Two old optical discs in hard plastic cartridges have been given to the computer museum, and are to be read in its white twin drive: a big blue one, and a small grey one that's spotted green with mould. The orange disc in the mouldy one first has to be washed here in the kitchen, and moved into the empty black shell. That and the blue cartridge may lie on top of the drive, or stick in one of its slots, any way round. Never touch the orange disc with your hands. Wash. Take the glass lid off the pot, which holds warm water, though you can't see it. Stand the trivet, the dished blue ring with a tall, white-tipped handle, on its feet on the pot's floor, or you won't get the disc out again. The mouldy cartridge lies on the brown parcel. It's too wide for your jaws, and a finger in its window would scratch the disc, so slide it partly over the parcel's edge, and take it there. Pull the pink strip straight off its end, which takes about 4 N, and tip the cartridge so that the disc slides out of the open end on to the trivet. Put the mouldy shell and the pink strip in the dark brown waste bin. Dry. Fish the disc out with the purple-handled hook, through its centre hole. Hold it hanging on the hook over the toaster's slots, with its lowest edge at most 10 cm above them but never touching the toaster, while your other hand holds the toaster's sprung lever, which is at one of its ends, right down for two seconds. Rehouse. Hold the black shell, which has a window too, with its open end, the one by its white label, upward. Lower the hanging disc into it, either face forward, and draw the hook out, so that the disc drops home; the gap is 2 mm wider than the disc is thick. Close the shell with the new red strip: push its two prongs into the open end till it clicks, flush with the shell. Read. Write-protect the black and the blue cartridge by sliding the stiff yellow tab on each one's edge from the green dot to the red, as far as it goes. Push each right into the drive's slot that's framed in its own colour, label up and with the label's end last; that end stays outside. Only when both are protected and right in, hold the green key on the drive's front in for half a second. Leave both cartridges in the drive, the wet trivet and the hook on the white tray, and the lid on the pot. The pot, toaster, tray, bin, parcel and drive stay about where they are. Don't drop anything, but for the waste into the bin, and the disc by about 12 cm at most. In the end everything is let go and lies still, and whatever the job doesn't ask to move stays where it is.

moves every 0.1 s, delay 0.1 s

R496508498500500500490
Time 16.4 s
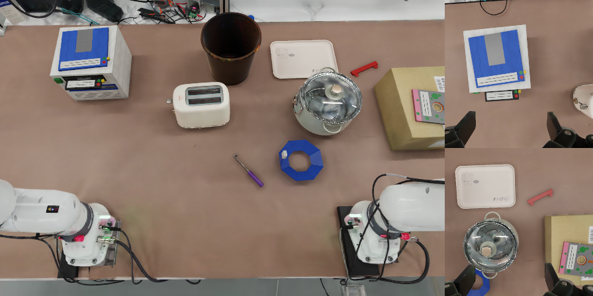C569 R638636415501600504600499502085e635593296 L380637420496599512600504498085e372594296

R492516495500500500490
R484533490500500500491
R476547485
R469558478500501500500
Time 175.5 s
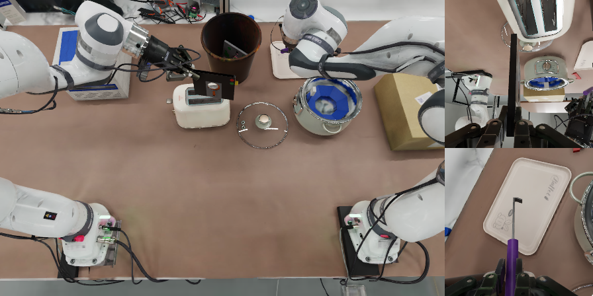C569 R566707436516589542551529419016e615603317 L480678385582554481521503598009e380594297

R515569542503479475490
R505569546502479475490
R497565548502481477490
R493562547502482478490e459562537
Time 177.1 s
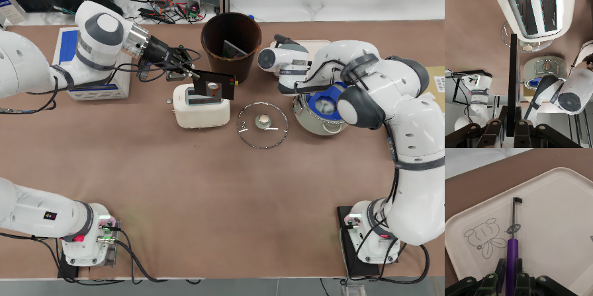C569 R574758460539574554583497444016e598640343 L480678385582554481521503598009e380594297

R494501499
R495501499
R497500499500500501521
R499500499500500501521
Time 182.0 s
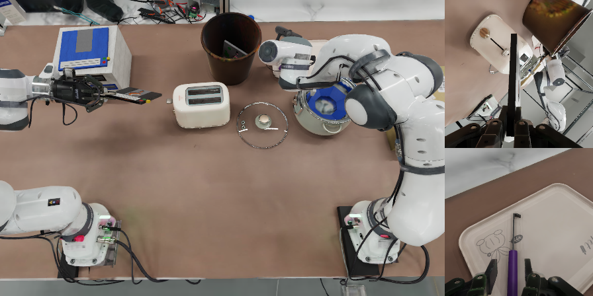C569 R573746460538574556584498445036e599632339 L402698378596527509515427567009e363594294

R500500503 L428530494529484495491
R499500503 L428532493530482497491
R499500503 L428532493530481498491
R498500502 L429533492531479500491
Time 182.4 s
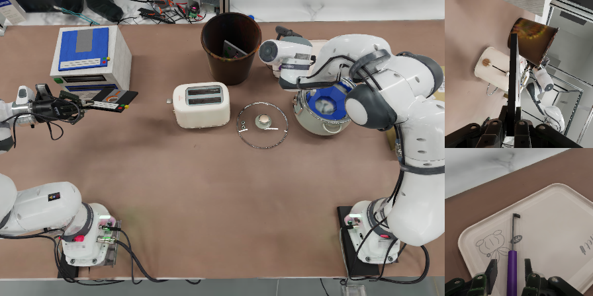C569 R573746460538574555583498445036e599632339 L379708375593520530504411545009e355597301

R499500502 L429534491531477501491
L434532494530478503491
L437531498528479504491
L453522514521484503491
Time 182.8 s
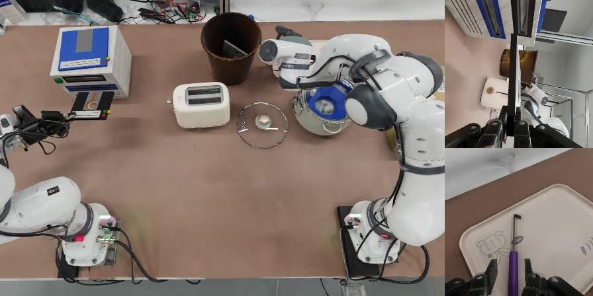C569 R573745460538574556584499445036e599632339 L359718369584510553500402519009e344603310

L466515528515489502491
L481507533510494501491
L491501533507498501491
L496498524506499501491
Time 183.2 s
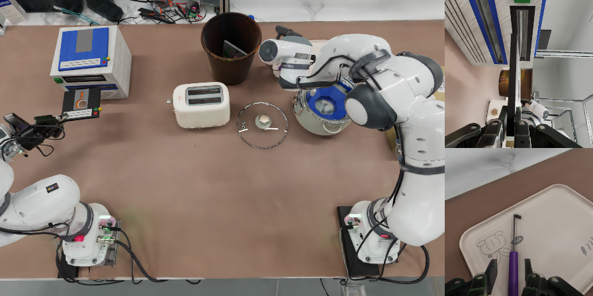C569 R573745460538574556584499445036e599632339 L349723374578505562501400507009e337610316

L497497515505498500491
L497497510504498500491
L497498507503497500491
L497498507503497500491
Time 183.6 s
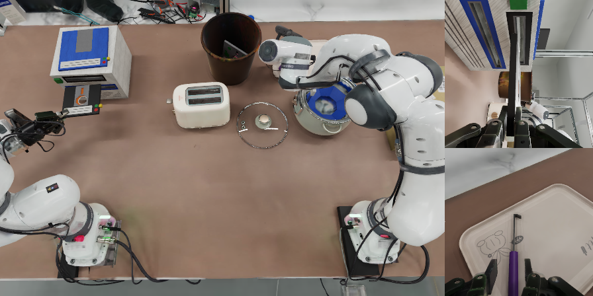C569 R573746460538574556584498445036e599632339 L349723377579505562502400505009e337611317

L497498507503497500492
L498498506503498500492
L500499504
hold
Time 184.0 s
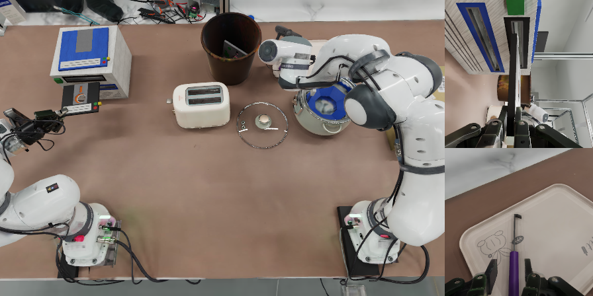C569 R573746460538574556584498445036e599633339 L349723378577504563502400504009e337611318

hold
hold
hold
hold
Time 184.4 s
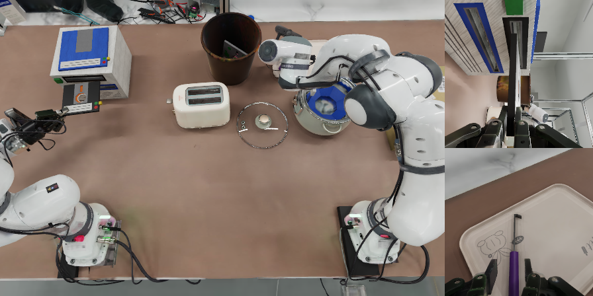C569 R573746460538574556584498445036e599633339 L349723379577503564502400503009e337611318

hold
hold
hold
hold
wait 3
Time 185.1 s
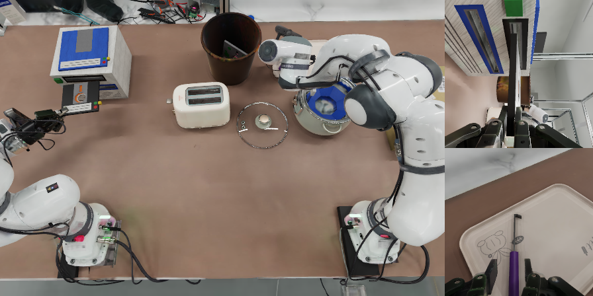C569 R573746460538574556584498445036e599633339 L349723379577503564502400503009e337612318

L502500501
L503500504500501501491
L503500505
L502501506
L501501507
L500502508
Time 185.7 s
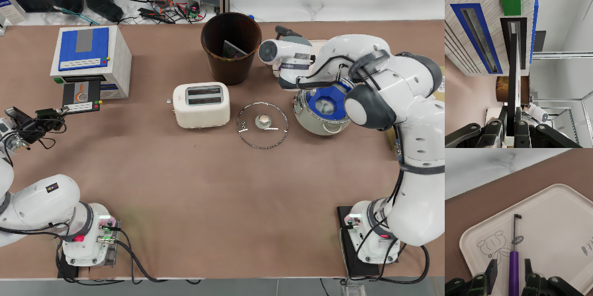C569 R573746460538574556584498445036e599633339 L349722380578502563502400502009e337612318

L500502509
L500503509
L500504509
L500504510
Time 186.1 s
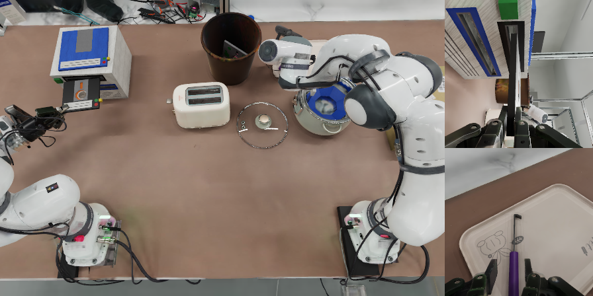C569 R573746460538574556584498445036e599633339 L349722382577502563502400501009e337612318

L500504510497500501491
L501504510497500501491
L501504508497501501491
L501504507497500501491
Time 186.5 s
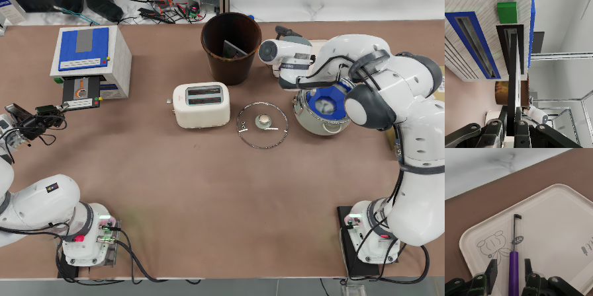C569 R573746460538574556584498445036e599633339 L349722383577502563502400500009e337612319

L501504507497500501491
L501504507496500501491
L501504507496500501491
L501504507496500501491
L501504507497500501491
L501504507497500501491
L502504503497500501491
L502504499497500501491
L502504495497500501491
L502504491497500501491
L502504488497500501491
L503504486497500501491
L503503486497501501491
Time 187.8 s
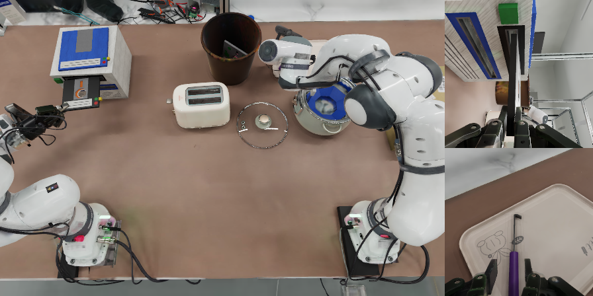C569 R573746460538574556584498445036e599633339 L349722383577502563502400500009e337612319

L504503486
L504502487
L504502488
L505502488
L505502488
L505501489
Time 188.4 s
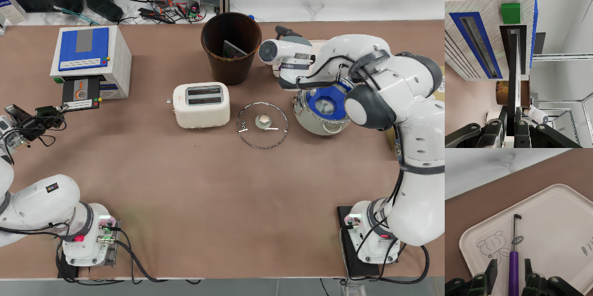C569 R573746460538574556584498445036e599633339 L348723382577502564502400501009e337612319

L504500492
L503498496
L502497499
L502496500
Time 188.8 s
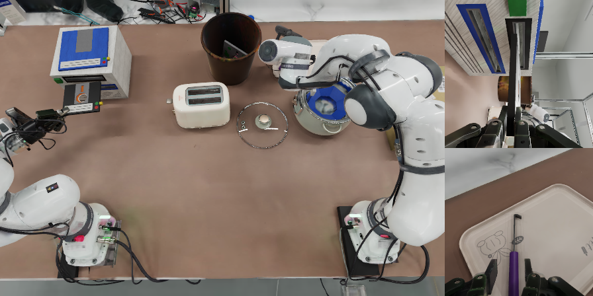C569 R573746460538574556584498445036e599633339 L349724379578504563502400503009e337612318

L502496501
L501497500
hold
hold
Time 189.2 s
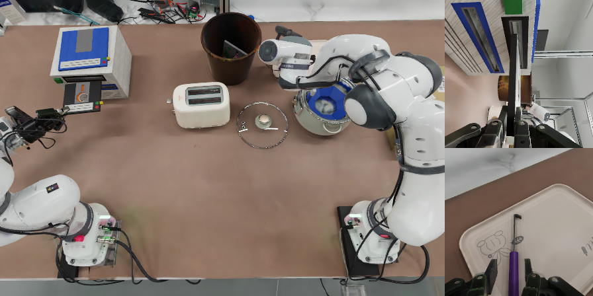C569 R573746460538574556584498445036e599633339 L350723380578504562503400503009e337611318

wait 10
L497503501
L494504502500499500491
L494504503
L494504504
L494503507
L494503509
L494503511
L494503513
L494503515
L495503517
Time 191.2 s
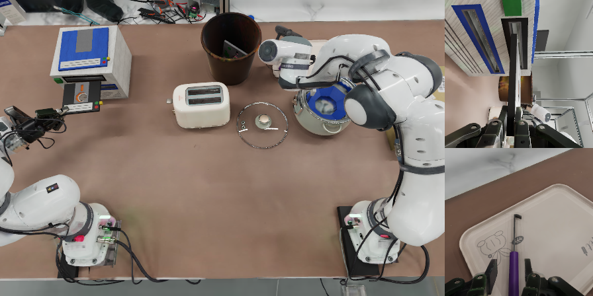C569 R573746460538574556584498445036e599633339 L349723380578505563504400503009e338611317

L496504518
L496504519
L496505517
L495505516
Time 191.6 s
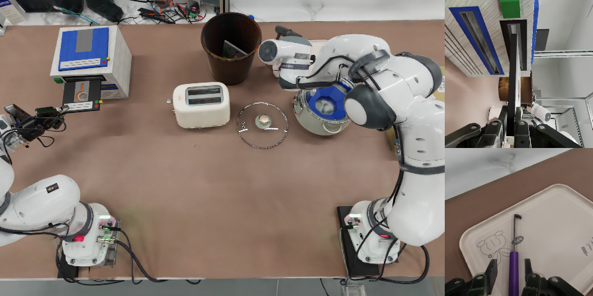C569 R573746460538574556584498445036e599633339 L349722381578505562504400503009e338611318

L495505515500497499491
L495505514500497499491
L495505514500497499492
L496505514500497499491
L497505511
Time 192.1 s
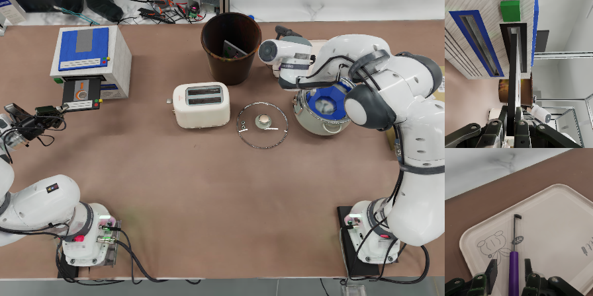C569 R573746460538574556584498445036e599633339 L348722383578505563504400503009e338611318

L498504507
L499503504
L499502503
L499502501
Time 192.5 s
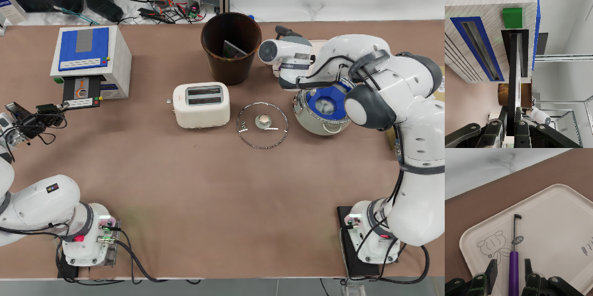C569 R573746460538574556584498445036e599633339 L348723385577504564503400502009e337612319

L499502499
L499502499
L499502499
L499502499
L499502499
L499502499
L499502499
L499502499
L499502499
L501501499
L503500499
L505500499
L507500499
L509500499
L510500499
L510500502
L510500504
L508500506500501500492
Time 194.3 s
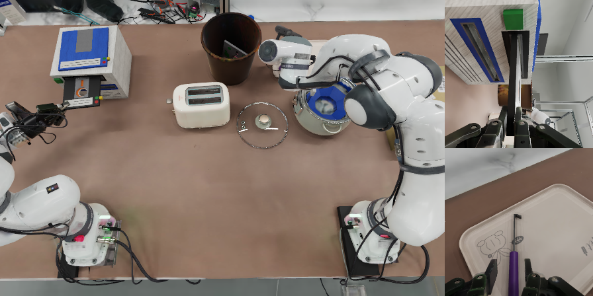C569 R573746460538574556584498445036e599633339 L348723386577504564503400502009e337612320

L507500508
L506500507
L504500509500503500492
L502500511500504500492
L502500511500504500492
L500500513500506500492
L497500515500507501491
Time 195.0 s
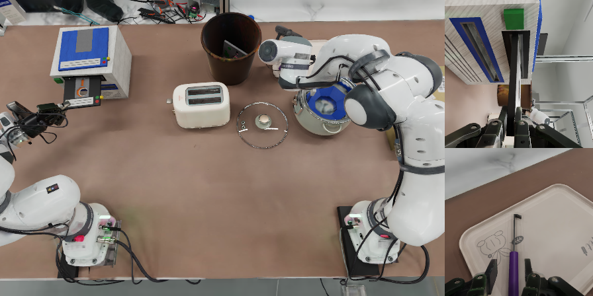C569 R573746460538574556584498445036e599633339 L349723386577503564502400502009e337613320

L497499515500506501491
L495499517500506501491
L500500500500500500491
hold
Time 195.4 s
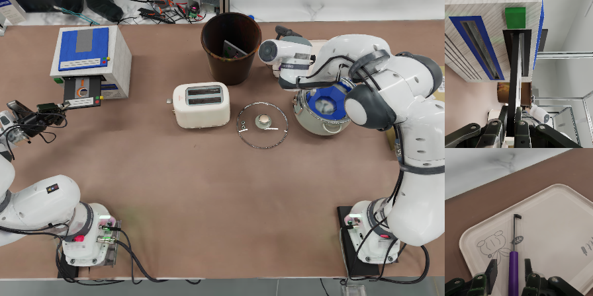C569 R573746460538574556584498445036e599632339 L348724386579503561502400502009e337614321

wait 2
L501498499
L502496498
L503495497500499501491
L505494496
L508494496
L510494497
L510494497
L509494497
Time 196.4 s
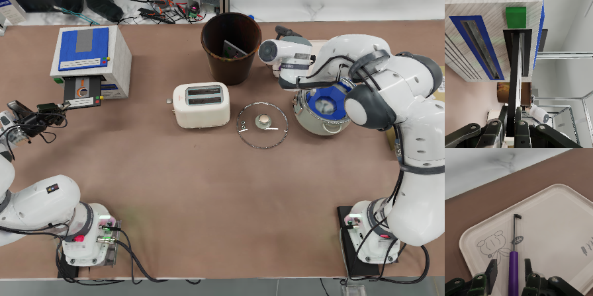C569 R573746460538574556584498445036e599632339 L349724386579503561502400502009e337614321

L509495497
L509495497
L509495497
L509495497
L509495497
L508495497
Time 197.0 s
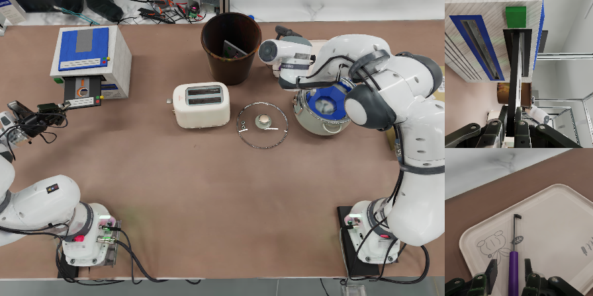C569 R573746460538574556584498445036e599632339 L349724386578504562502400503009e337613321

L506496497
L503497497
L501498498
L500498499
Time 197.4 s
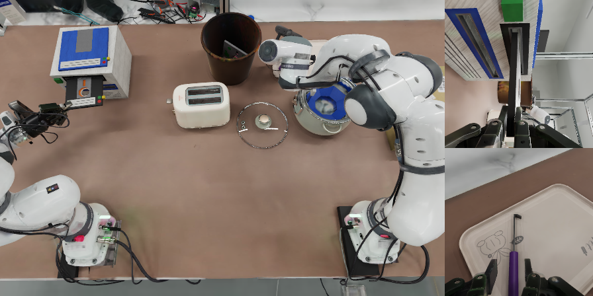C569 R573746460538574556584498445036e599632339 L351723385578504562503400503009e338612319

L500498499
L500498499
L500498499
L500498499
L500498499
L500498499
L500498499
L500498499
L500498499
L500498499
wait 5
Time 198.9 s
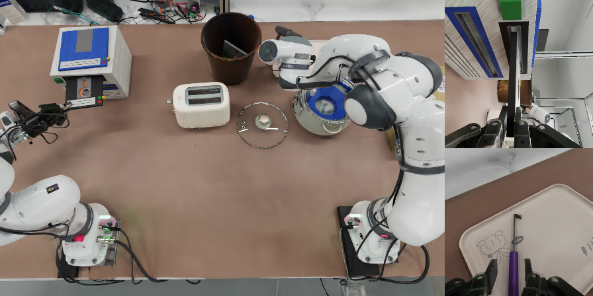C569 R573746460538574556584498445036e599632339 L351723385579504562503400503009e338612319

hold
hold
hold
hold
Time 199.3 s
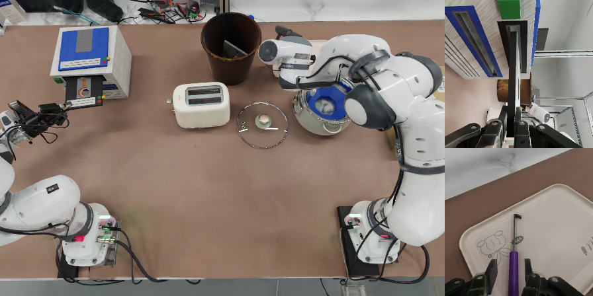C569 R573746460538574556584498445036e599632339 L351722385579504561503400502009e338612319

hold
L498500503
L497501505500501500492
L496501507500502500492
L495501508500503500492
L495501510499503500492
L494501511499503499492
L494500512499503498492
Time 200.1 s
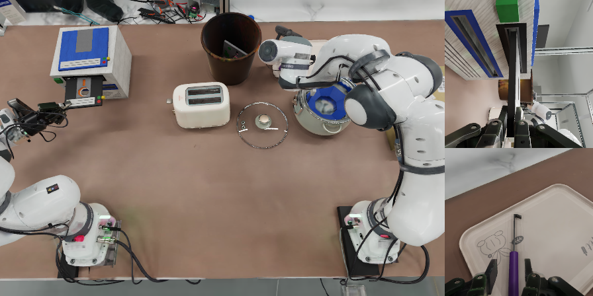C569 R573746460538574556584498445036e599632339 L350722386581505559505400502009e338612320

L494500514499504498491
L494500513499503498492
L494500515499503498491
L494499516499503498491
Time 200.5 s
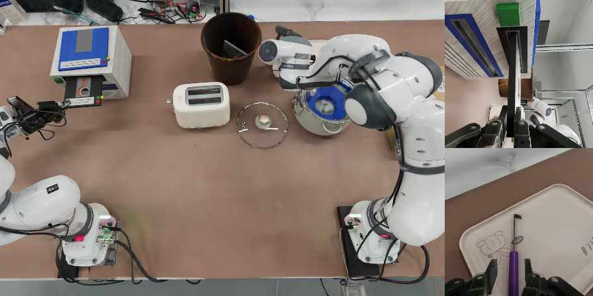C569 R573746460538574556584498445036e599632339 L349723387583505556505400501009e337614322

L495499514
L495499514
L496500514
L497500515
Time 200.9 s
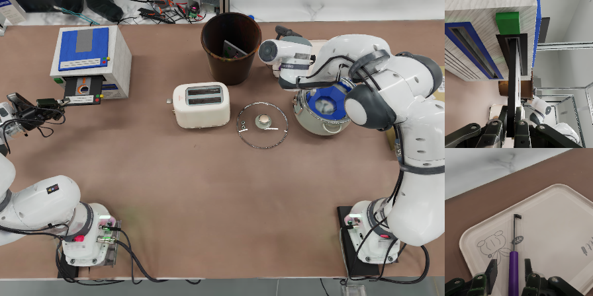C569 R573746460538574556584498445036e599632339 L348723389584505554505400501009e337615323

L497500515
L497500517
L497500518
L497500520
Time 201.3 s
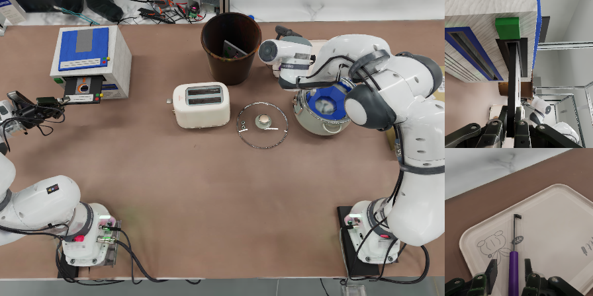C569 R573746460538574556584498445036e599632339 L348723391585505553505400501009e337616324

L497500521
L498500520
L498500521
L498500522499498498491
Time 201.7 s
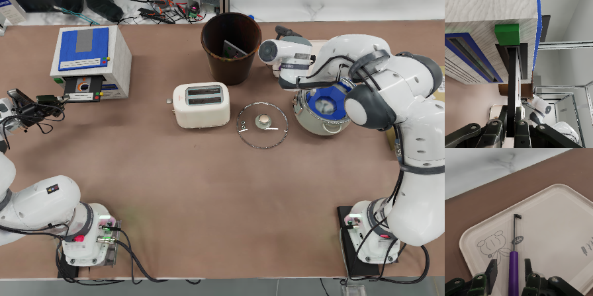C569 R573746460538574556584498445036e599632339 L348722392585505552505400501009e337616324

L498500524499497498491
L498500525499497498491
L499500526499497498491
L499501526499496498491
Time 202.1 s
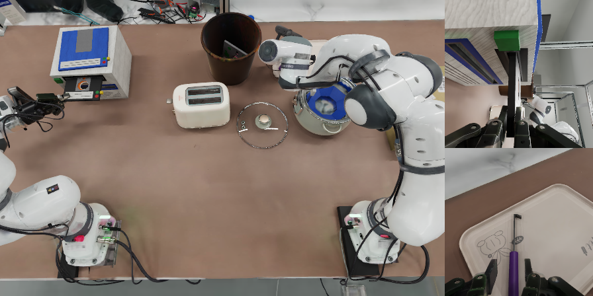C569 R573746460538574556584498445036e599632339 L347722394586505551505400502009e337617325

L499501527500496498491
L499501528500496498491
L498501528499496498491
L498500529499496498491
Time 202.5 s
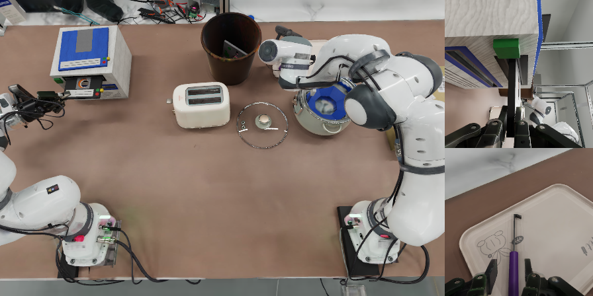C569 R573746460538574556584498445036e599632339 L347722397586505550505400502009e337618326

L498500529499496498491
L498501528499495498491
L497501527499495498491
L497501527499495498491
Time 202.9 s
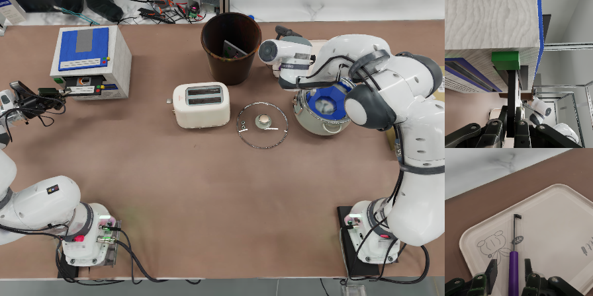C569 R573746460538574556584498445036e599632339 L348722400586505550505400502009e337619327

L497501527499495499491
L497501525499495499491
L497501522499495498491
L497501521499495498491
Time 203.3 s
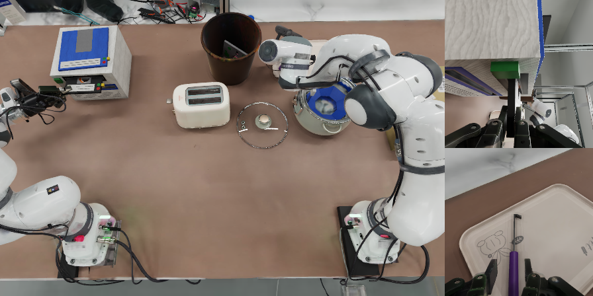C569 R573746460538574556584498445036e599632339 L348722402586505550505400502009e337619328

L497501520500495498491
L497501519500495498491
L497501519500495498491
L497501515499496499491
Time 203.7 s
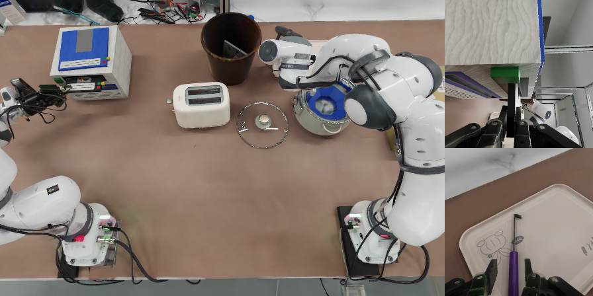C569 R573746460538574556584498445036e599632339 L348722404586505551505400502009e337620328

L497501509
L497501503
L498501502
L498501502
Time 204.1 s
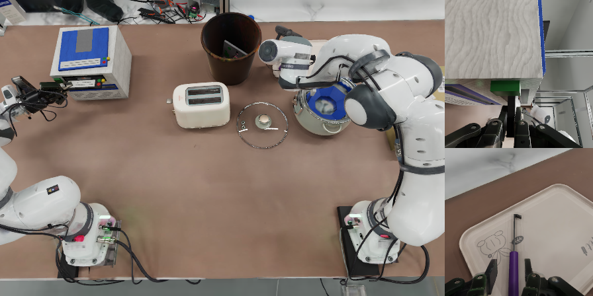C569 R573746460538574556584498445036e599632339 L347722407585504552504400502009e337620329

L499500501500499500526
L500499500500500500526
L500499500500500500526
L500501497499500500516
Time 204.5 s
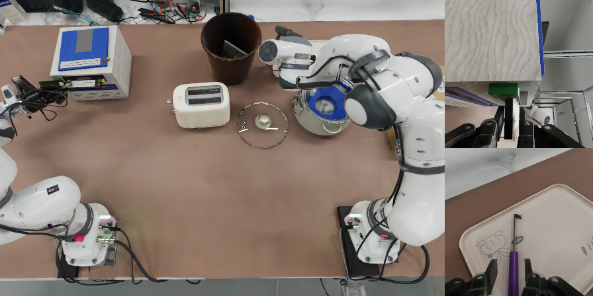C569 R573746460538574556584498445036e599632339 L348722408585504553504400501025e337620329

L498503494499500500505
L498504493
L497504493
L497504493
L498504493
L498504493
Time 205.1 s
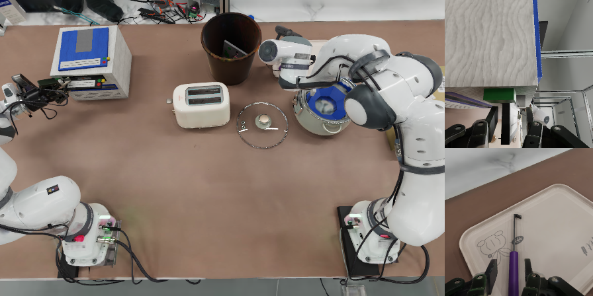C569 R573746460538574556584498445036e599632339 L348721409585503553503400501035e337620329

L499503493
L500503494
L502501495
L502500496
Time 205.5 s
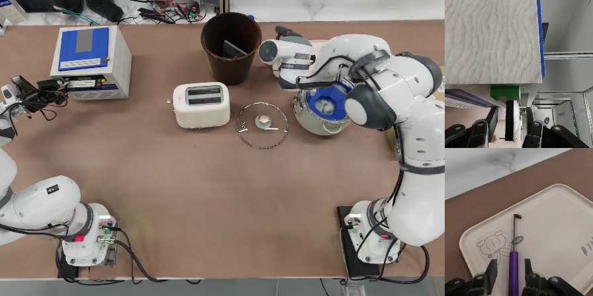C569 R573746460538574556584498445036e599632339 L347722408584503554503400501035e336621329

L502500496
L502499497
L502499497
L501498498
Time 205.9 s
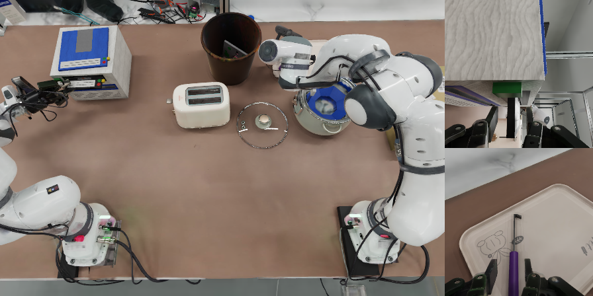C569 R573746460538574556584498445036e599632339 L347723407585504553503400502035e336621329

L501498499
L500498499
L500498500
L500498500
L500498500
L500498500
hold
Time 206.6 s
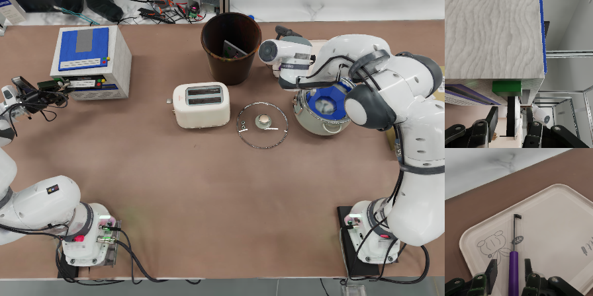C569 R573746460538574556584498445036e599632339 L347722407585504553503400502035e336621329

hold
hold
hold
hold
R504493494499503503514 L492500494
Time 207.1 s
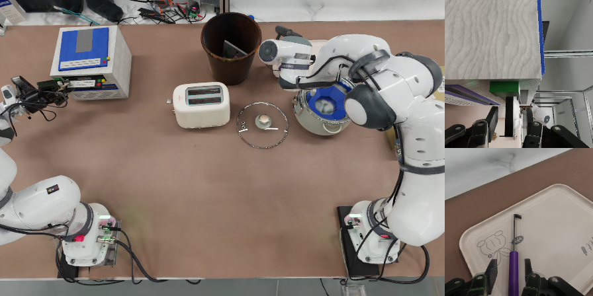C569 R573746460538574556584498445036e599632339 L347722407585504553503400502035e336620329

R508487488497506505514 L483499489
R517472474495513511513 L474498484
R524460461492519517500 L467496481
R528448447490524521500 L470496484
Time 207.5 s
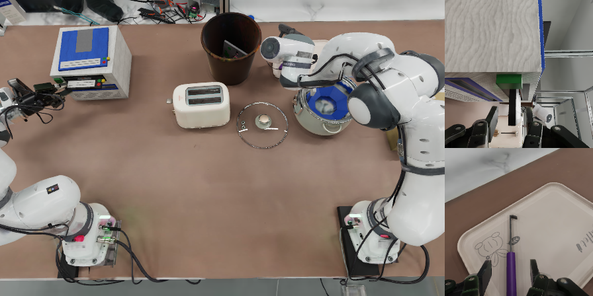C569 R575743458537576553580503440050e601628337 L343723404585505553504400503035e335620328

R528441435488527523500 L474497489
R524440425487529523500 L484498496
R518442419487529523500 L492500502
R511447415487529522500 L497501504
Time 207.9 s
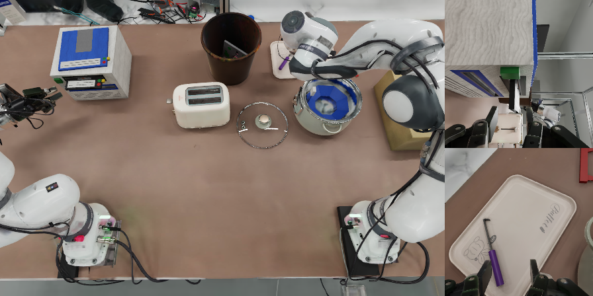C569 R582726445530588536557513419050e611613328 L336721399584505554504400503035e332620325

R506452414487529522500 L499501505
R504457414487530521500 L499501505
R503459414487530520500 L499501505
R504465419487528519500 L499502504
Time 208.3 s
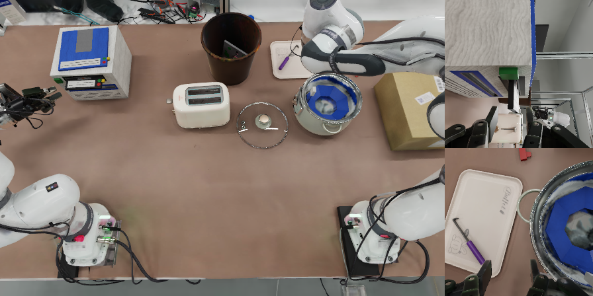C569 R585712422518597518527512404050e620600312 L336721399584504554504400502035e332620325

R505470424488526517500 L499504503
R505485438490520514500 L500505502
R505498450491515511500 L500505501
R501509468494509508500 L500504501
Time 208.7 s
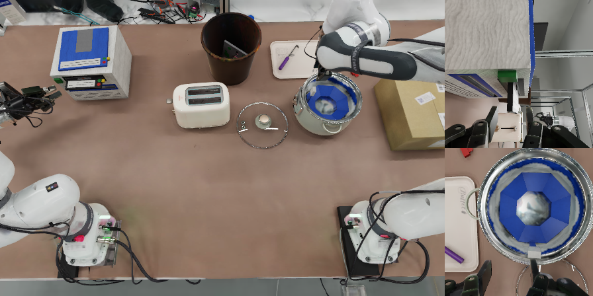C569 R587704402506600505500505400050e627593298 L336721400585504553504400502035e332621326

R498514481495505506500
R494509492498503504500
R492504498499501504500 L499498500
R491499501499501504500 L499497500
